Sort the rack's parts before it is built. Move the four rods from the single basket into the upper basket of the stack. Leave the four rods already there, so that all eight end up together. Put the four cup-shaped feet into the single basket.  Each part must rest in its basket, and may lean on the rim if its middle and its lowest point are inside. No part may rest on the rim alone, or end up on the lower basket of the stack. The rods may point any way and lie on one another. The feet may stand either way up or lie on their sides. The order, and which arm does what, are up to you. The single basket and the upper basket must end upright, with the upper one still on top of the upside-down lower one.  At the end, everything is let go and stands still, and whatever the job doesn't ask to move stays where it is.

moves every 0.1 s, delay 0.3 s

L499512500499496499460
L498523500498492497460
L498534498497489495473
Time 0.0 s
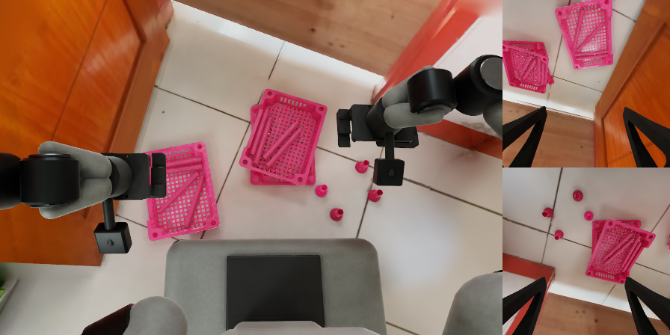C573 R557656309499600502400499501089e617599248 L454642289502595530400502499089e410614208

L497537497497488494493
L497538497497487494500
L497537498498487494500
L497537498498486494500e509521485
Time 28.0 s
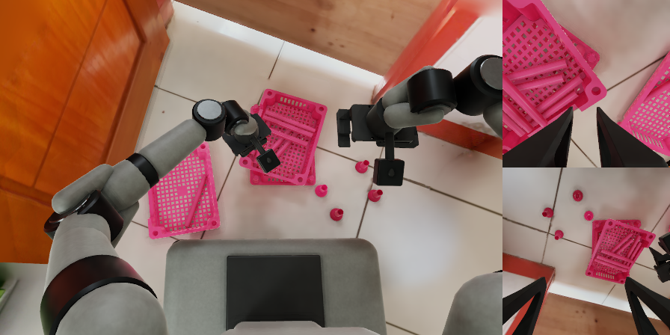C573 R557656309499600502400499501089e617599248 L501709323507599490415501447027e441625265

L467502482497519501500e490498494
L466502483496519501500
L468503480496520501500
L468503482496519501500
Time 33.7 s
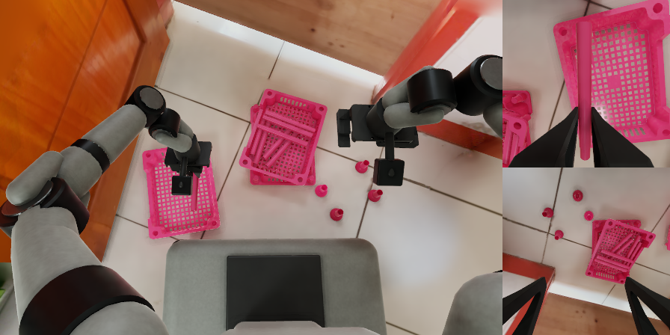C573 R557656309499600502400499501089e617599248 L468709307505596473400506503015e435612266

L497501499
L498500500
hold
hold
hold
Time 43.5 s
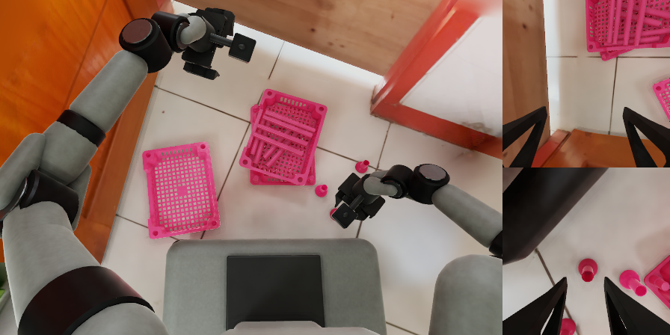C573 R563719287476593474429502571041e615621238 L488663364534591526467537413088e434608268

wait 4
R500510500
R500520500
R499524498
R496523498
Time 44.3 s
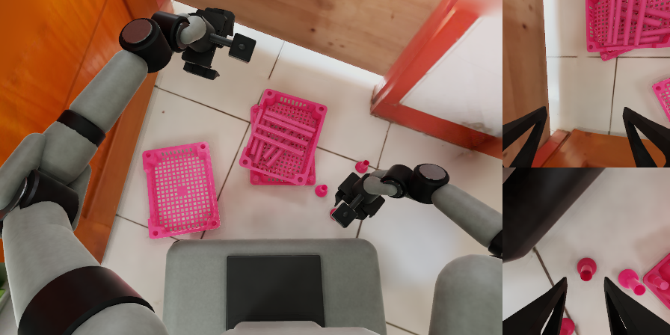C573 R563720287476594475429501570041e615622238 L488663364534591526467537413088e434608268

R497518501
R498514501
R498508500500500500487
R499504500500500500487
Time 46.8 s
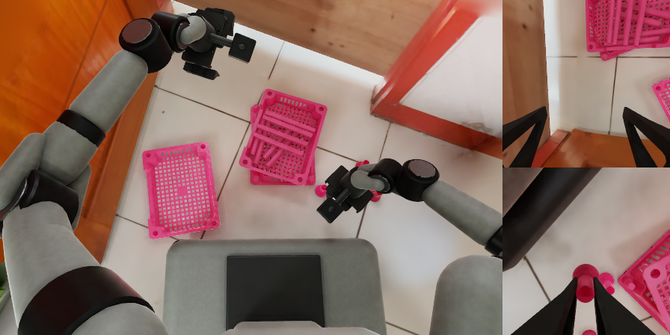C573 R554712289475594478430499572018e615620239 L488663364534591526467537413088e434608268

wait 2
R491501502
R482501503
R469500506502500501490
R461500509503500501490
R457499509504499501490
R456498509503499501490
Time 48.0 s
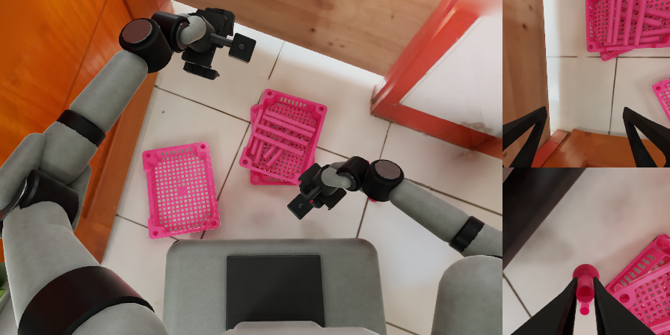C573 R537713292477595479432499573018e608630243 L488663364534591526467537413088e434608268

R459498510503500501490
R459498511503500501490
R460498511503501500490
R459498510503500500490
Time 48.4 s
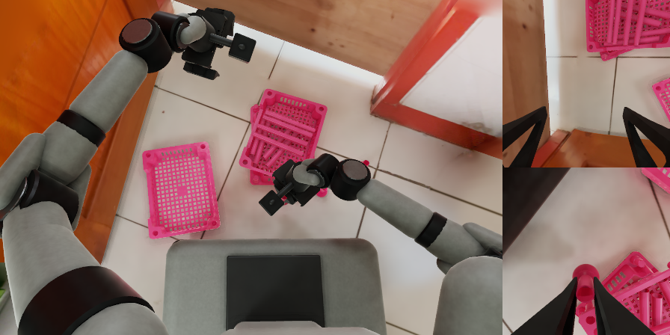C573 R520714295477596482433498574018e598638247 L488663364534591526467537413088e434608268

R458498510503500501490
R458498511503501501490
R458497510503501500490
R458496510503500500490
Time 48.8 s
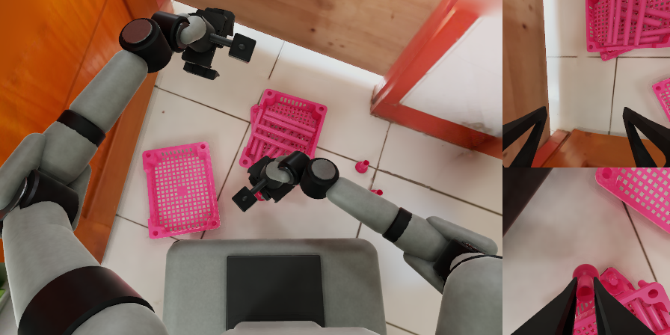C573 R506715298478596484433497575018e587644251 L488663364534591526467537413088e434608268

R458496511503500501490
R459496511503500501490
R459497510503500501490e466499514
R458496510503500501490e465498513
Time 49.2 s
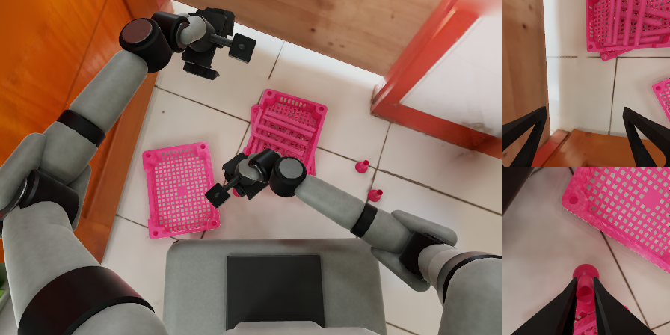C573 R493715300478597486434496575018e577647254 L488663364534591526467537413088e434608268

R458499512504501501490
R458501513505501501490
R471500506503500501490
R478507503
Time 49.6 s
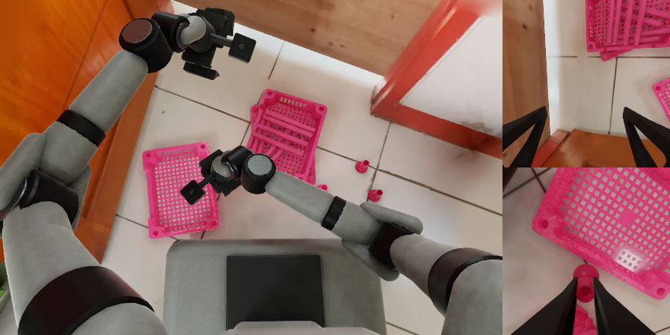C573 R480717303480597488435496576018e564648259 L488663364534591526467537413088e434608268

R482513505
R484518503
R486505504502501502490
R489502505503501503490
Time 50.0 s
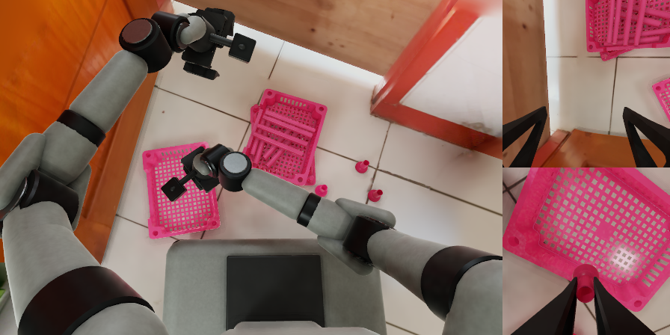C573 R470720305481598490435495576018e554647261 L488663364534591526467537413088e434608268

R493506504502500502490
R495509503
R495507503
R493503504502500503490
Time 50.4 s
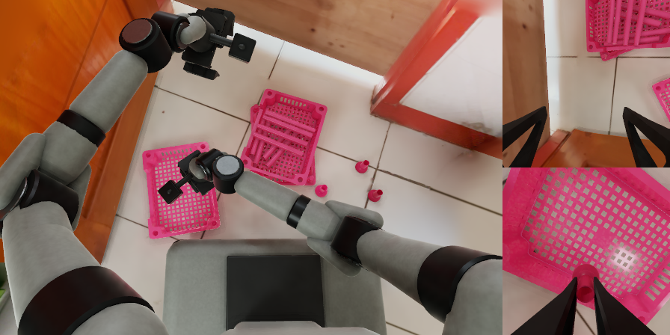C573 R467725305480598491435494576018e549647260 L488663364534591526467537413088e434608268

R494503504
R495505503
R495505502
R495502502
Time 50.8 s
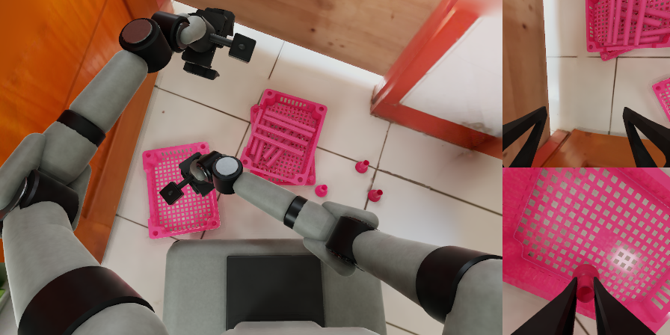C573 R467729305480598491435494576018e547647260 L488663364534591526467537413088e434608268

R495499503
R495498504
R495498503
R496498503
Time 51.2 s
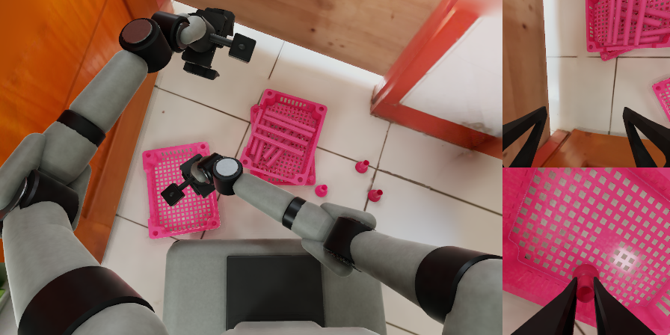C573 R467731305480598491436494576018e546647260 L488663364534591526467537413088e434608268

R496498503
R497498502
R497498501
R498499501
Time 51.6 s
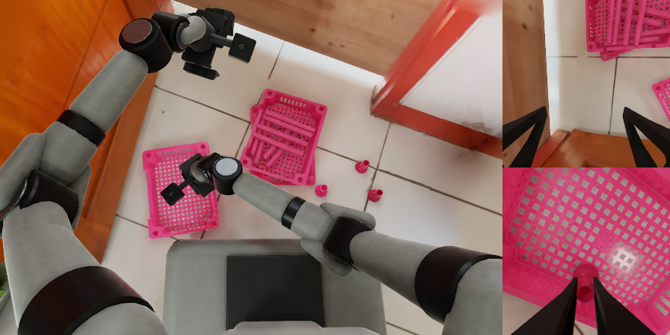C573 R467731305479597491436493576018e546647260 L488663364534591526467537413088e434608268

hold
hold
hold
hold
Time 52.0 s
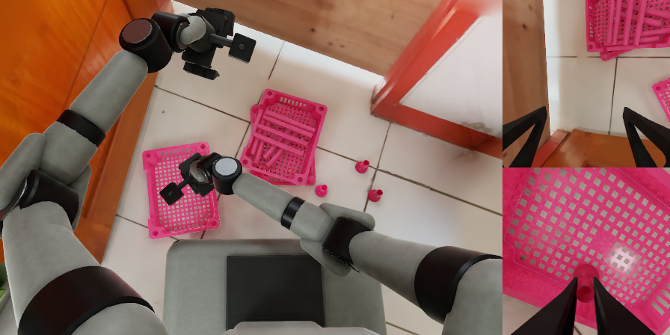C573 R466730306478597492436492576018e546647260 L488663364534591526467537413088e434608268

R501500500500500499519
R501500500500500499519
R501500500500500500517
hold
hold
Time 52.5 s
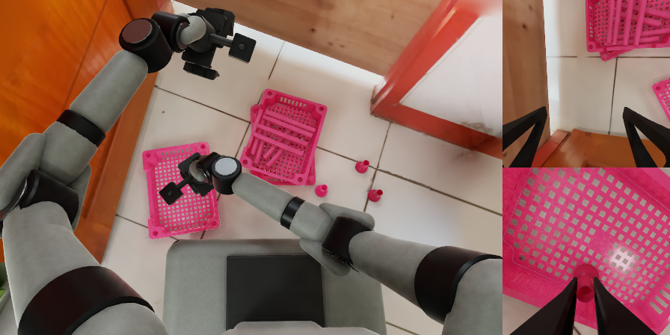C573 R466730306479597492436492576033e545647260 L488663364534591526467537413088e434608268

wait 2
R500488499
R500476500
R508466500500503499500
R518464500500507498500
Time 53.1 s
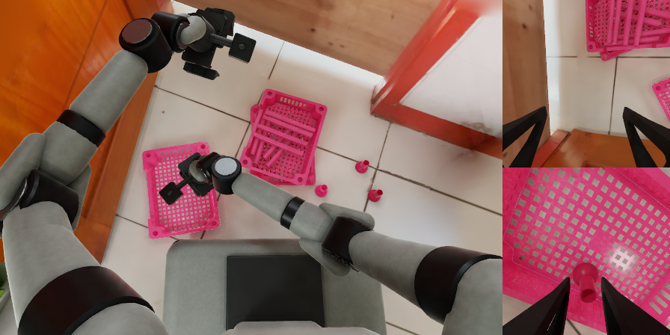C573 R466728306478597493436491576035e547648260 L488663364534591526467537413088e434608268

R530474499499511497508
R536485498499514497508
R540495496499515497505
R541499495499515497500
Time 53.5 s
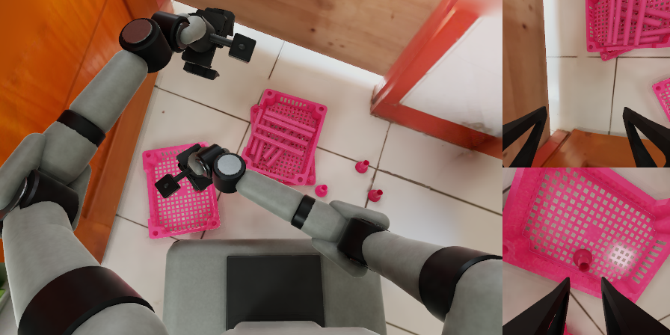C573 R469713307477597496443490582037e555648259 L488663364534591526467537413088e434608268

R540502495498516497500
R540502495498516496500
R540501496498516497500
R539500498499516497500
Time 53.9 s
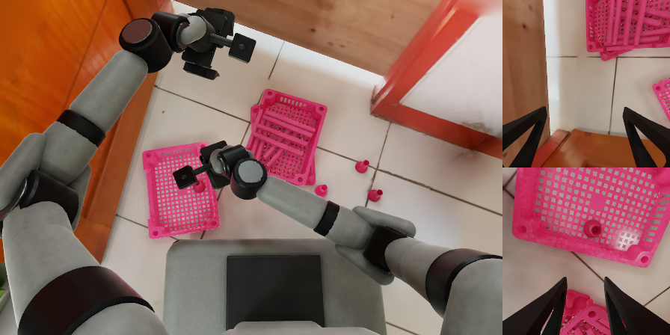C573 R482711308479598499460492591041e565649256 L488663364534591526467537413088e434608268

R540502497499517497500e523495495
R541501498499517497500e522494496
R540499499499516497500
R538499499499516498500
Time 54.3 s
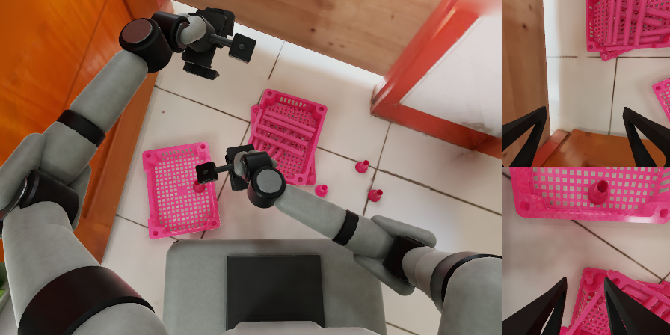C573 R497710307483599502482495598041e573650253 L488663364534591526467537413088e434608268

R539501499499517498500
R540502497498517498500
R539502496498517498500
R539502497498517498500
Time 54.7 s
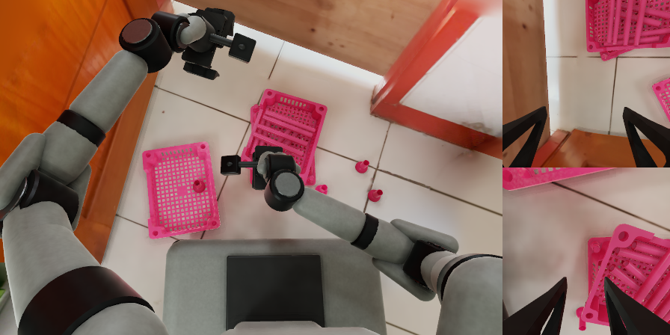C573 R512710307487599504504496600041e581648250 L488663364534591526467537413088e434608268

R539503496498517498500
R538503495497517498500
R538503495497516498500
R537504494497516499500
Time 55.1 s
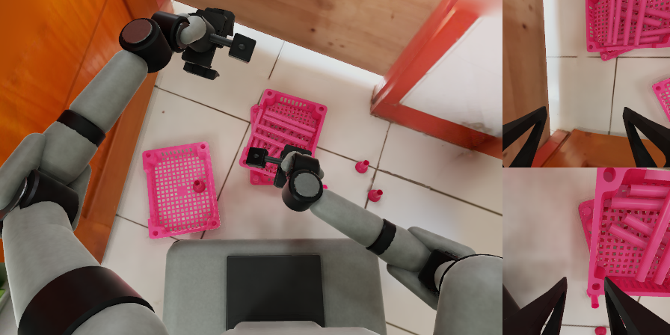C573 R527710307491599506528497596041e586648246 L488663364534591526467537413088e434608268

R536506493497516500500
R531507492497514500500
R522506493497510500500
R514509495498507500500
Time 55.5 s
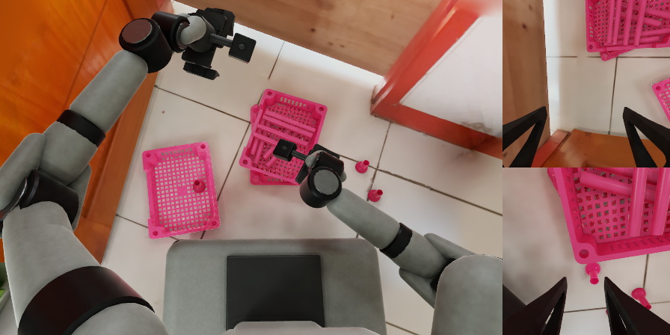C573 R542710307494600506549498587041e591648242 L488663364534591526467537413088e434608268

R510512496498505500500
R508513495498504500500
R506512496499504500500
R504509499500503501500
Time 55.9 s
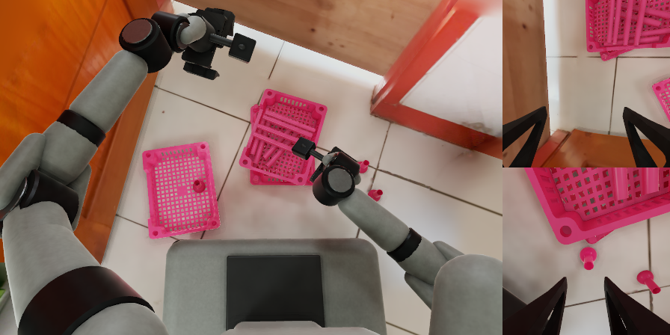C573 R551713306496600504560499580041e592649238 L488663364534591526467537413088e434608268

R502507499
R500507498
R499508499
R499509499
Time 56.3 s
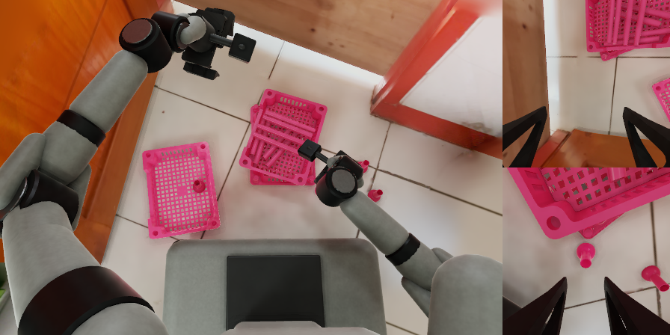C573 R554717305496600504564500577041e591652235 L488663364534591526467537413088e434608268

R499509499
R498505499
R499503499
hold
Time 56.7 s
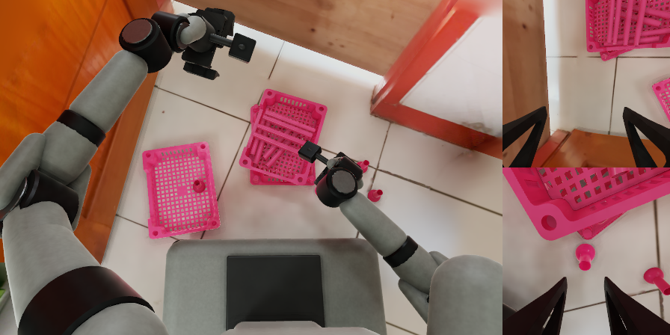C573 R554719305496600504564500577041e590653234 L488663364534591526467537413088e434608268

hold
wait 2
R500511500
R500520501
R499526498
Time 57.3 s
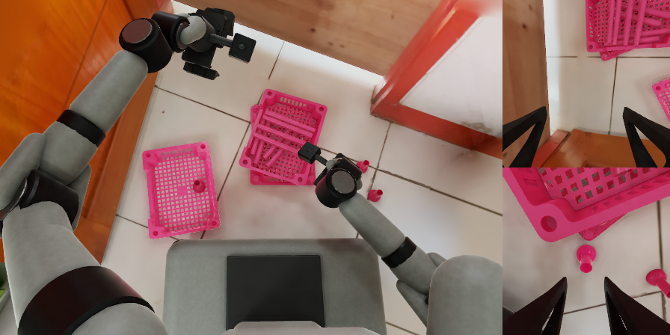C573 R554720304496600503564500577041e589654233 L488663364534591526467537413088e434608268

R497525497
R498519498
R498515498
R498508499499500500487
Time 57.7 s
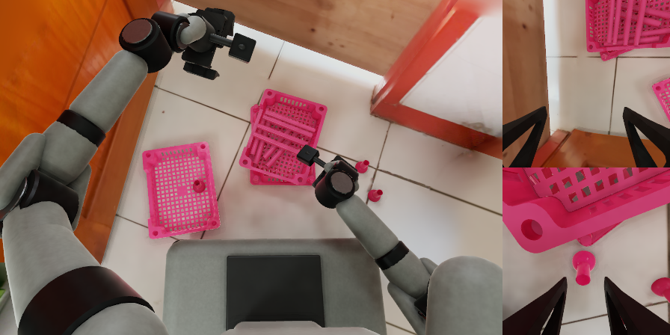C573 R554727305496600504564500577041e585657231 L488663364534591526467537413088e434608268

R499504500499500500487
R499501501500500500464e494503497
R498499501500500500473e495503497
R499499500500500500484
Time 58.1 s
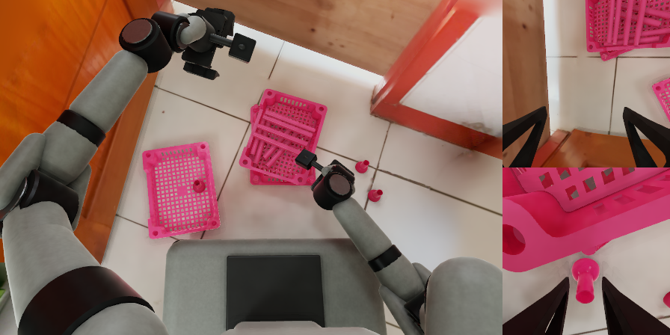C573 R554733304496600502564501577028e582659230 L488663364534591526467537413088e434608268

R499500498500500501484
R500500499500500500484
R500484500
R499468500
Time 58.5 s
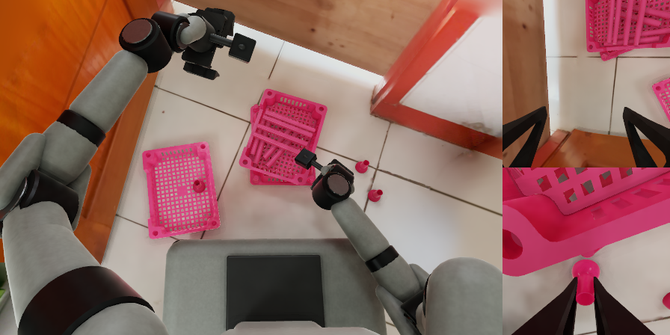C573 R554733305496600503564500577017e581659230 L488663364534591526467537413088e434608268

R493456503502492499490
R491456504502487498490
R484466501501482498490
R484474502502481497490
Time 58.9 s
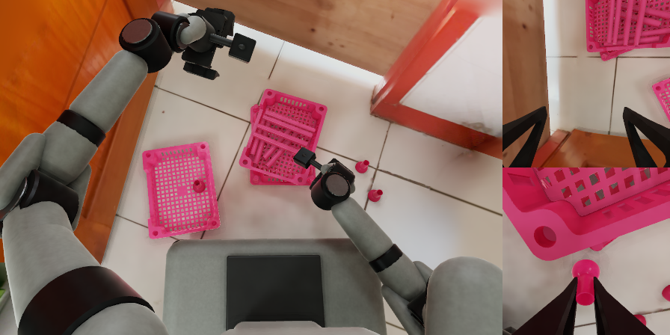C573 R551723304495600503562501579017e585656232 L488663364534591526467537413088e434608268

R491486502502488498490
R498494502501496499490
R504498501
R503499501
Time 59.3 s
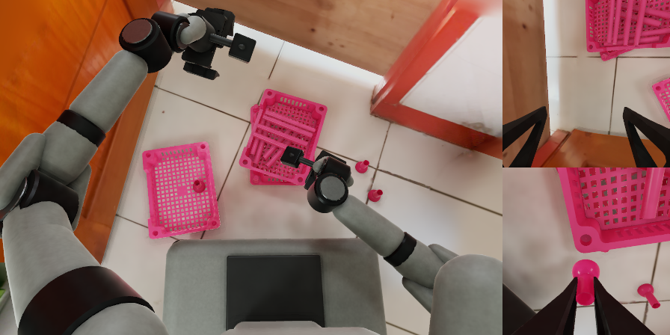C573 R545713303496600503544500590017e592649238 L488663364534591526467537413088e434608268

R503499501
R502499501
hold
hold
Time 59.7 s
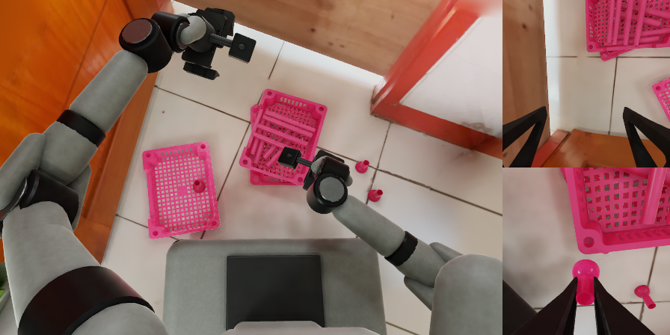C573 R544713304496600503542499591017e593649239 L488663364534591526467537413088e434608268

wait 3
R491498499501496500490
R482496498501492500490
R469494496501487501490
R464492497501484501490
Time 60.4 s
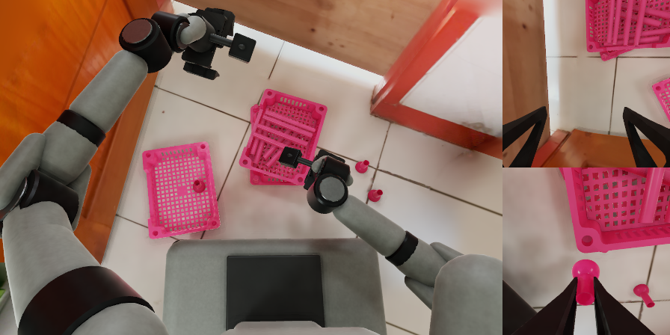C573 R544712304497600504542498591017e592648239 L488663364534591526467537413088e434608268

R460491497501483501490e492492520
R462492497502484500490e491491522
R462492500503484500490
R461493500502484501490
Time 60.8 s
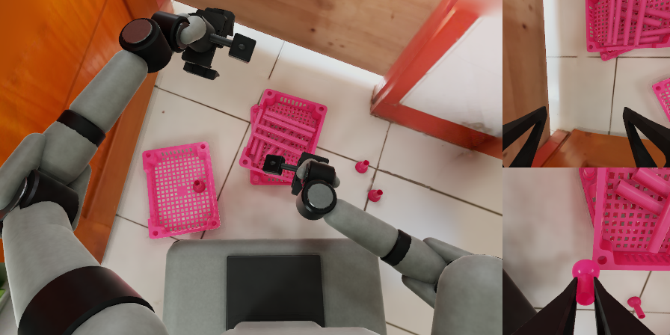C573 R532710301496600503522498597017e591647243 L488663364534591526467537413088e434608268

R459494498502484501490
R459494497502484501490
R459495496501483501490
R460496498501483501490e482493519
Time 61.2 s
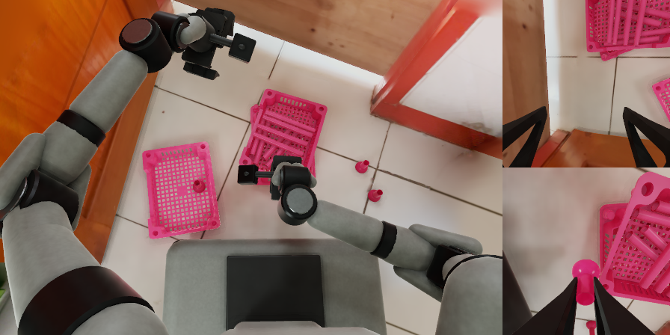C573 R519708300496600505501495600017e586644250 L488663364534591526467537413088e434608268

R459497498502483501490e481493519
R458498498502483502490
R457499498502484502490
R458502496501484502490
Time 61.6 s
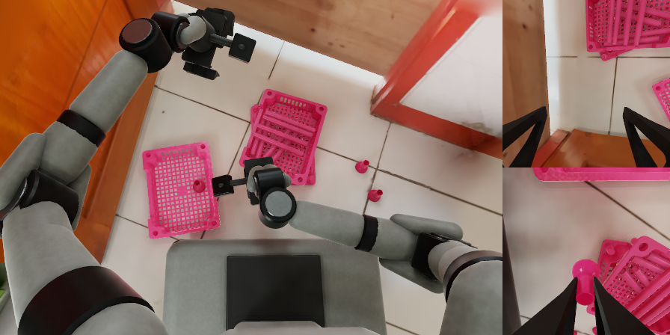C573 R504707298495600505478494597017e579643256 L488663364534591526467537413088e434608268

R458503496501483502490
R458503497501483503490e476497511
R458505496501484503490e474497510
R458506497501484502490
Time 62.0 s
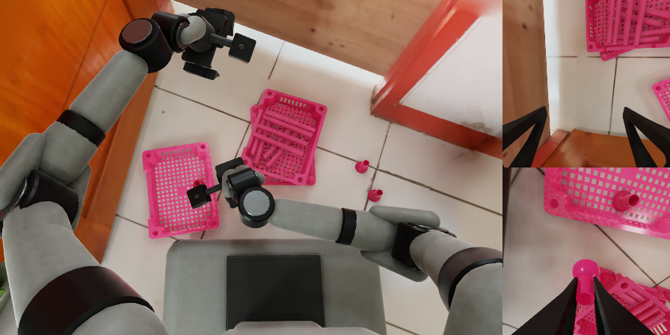C573 R490708298493600505457492590017e571643260 L488663364534591526467537413088e434608268

R458507497501484502490
R457507495501484503490
R459511495500485503490
R460515493500485503490
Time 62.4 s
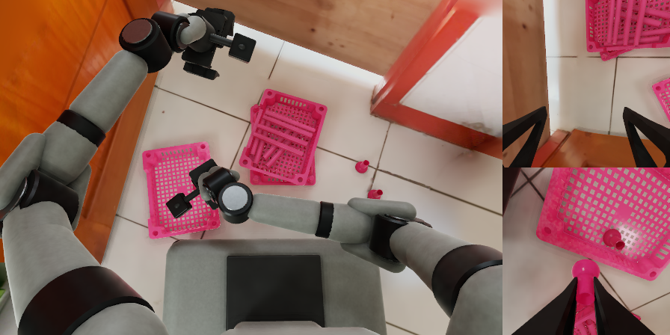C573 R476712297491599504438491578017e561643263 L488663364534591526467537413088e434608268

R474509494499492503490
R480510496499495503490
R482516497500495502490
R483518497500495502490
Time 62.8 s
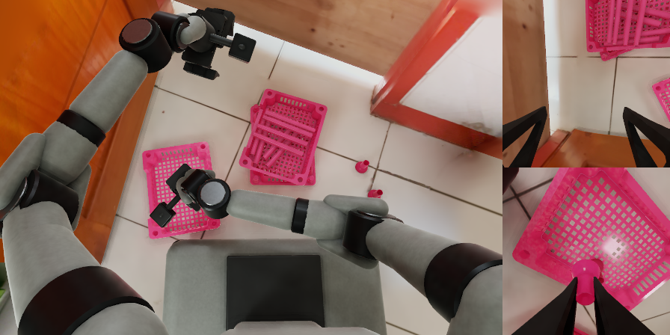C573 R464717296489599503425490565017e551643264 L488663364534591526467537413088e434608268

R486508498500497502490
R490505500
R492507500
R495510498
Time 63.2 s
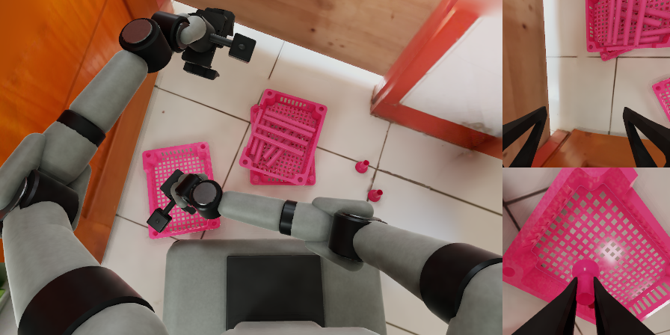C573 R460724295488599502421490560017e546643263 L488663364534591526467537413088e434608268

R495509498
R493505500
R493504500
R493505500
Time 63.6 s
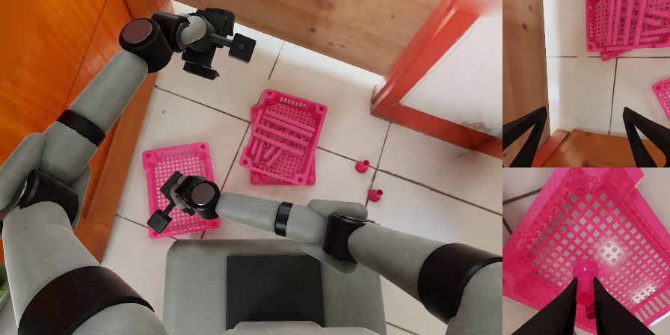C573 R460728295488599502421490560017e544643262 L488663364534591526467537413088e434608268

R494506499
R494503499
R493499499
R493497500
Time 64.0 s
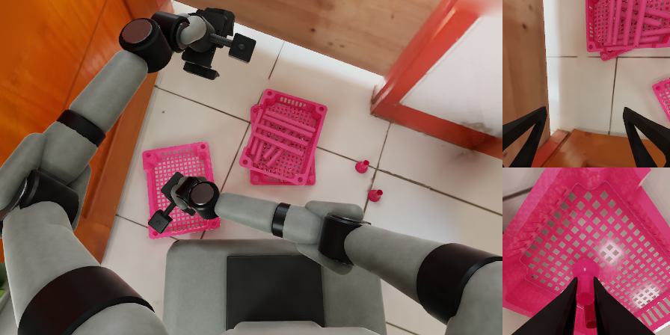C573 R460730295488599502421489560017e542644262 L488663364534591526467537413088e434608268

R494498500
R495499500
R495499500
R496498499
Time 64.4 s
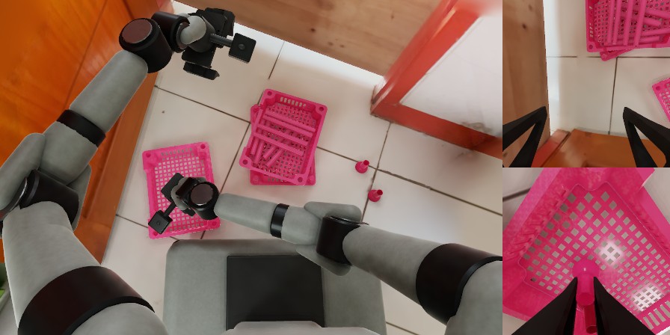C573 R459731295488599502421489560017e542644262 L488663364534591526467537413088e434608268

R498499499
hold
hold
R499500500500500501520
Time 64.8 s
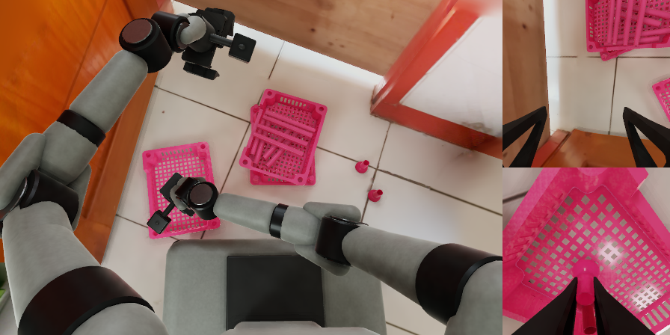C573 R458730295487599502421488560017e541644261 L488663364534591526467537413088e434608268

R499500500500500501520
R500500500500500500518
hold
hold
hold
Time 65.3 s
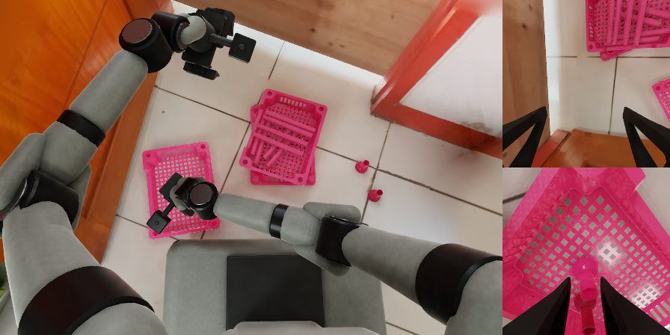C573 R458730295486599502421488560035e541644261 L488663364534591526467537413088e434608268

hold
R501489500
R501477500
R508465503
R519465503
R532476506500501497507
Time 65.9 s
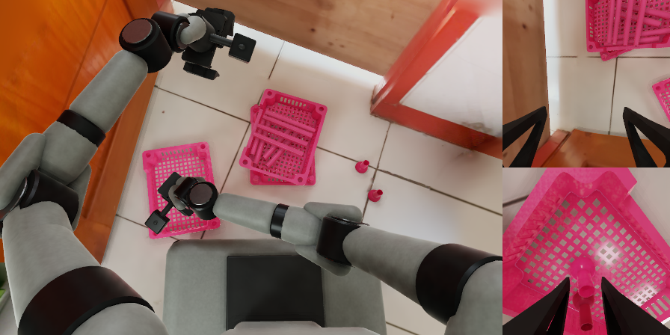C573 R456725295484599503421486560035e544643262 L488663364534591526467537413088e434608268

R537486507500501496507
R541496507500501495505
R541499507500501496500
R541500507500501496500
